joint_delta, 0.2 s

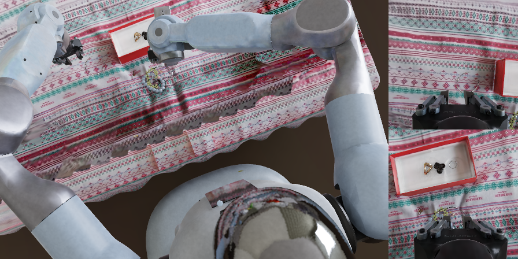R joints 18 74 -77 73 158 -12 59, 529 3 92, 14 6 -99, -19 -98 -9, 22. L joints -39 -70 118 -58 -167 42 -25, 610 244 126, 6 0 -100, 10 -100 1, 29. Camera 125 58 1307, 14 -5 -99, -36 -93 0

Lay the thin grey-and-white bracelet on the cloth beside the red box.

R456500553496519584563495 L500500500500500500500501
